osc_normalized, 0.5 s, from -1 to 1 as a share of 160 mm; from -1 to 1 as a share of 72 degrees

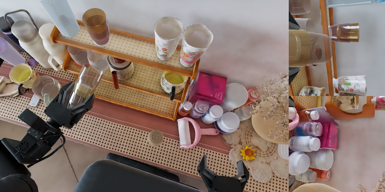R 255 -221 178, 95 16 -28, 17 -99 1, 107. L 297 262 265, 97 -25 -6, -26 -97 -2, 65. Camera 166 14 814, 30 10 -95, 32 -95 0

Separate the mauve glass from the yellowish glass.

[0.000, 0.000, 0.000, 0.000, 0.000, 0.000, -1.00, -0.228, 0.286, -0.587, 0.011, 0.050, 0.122, 0.07]
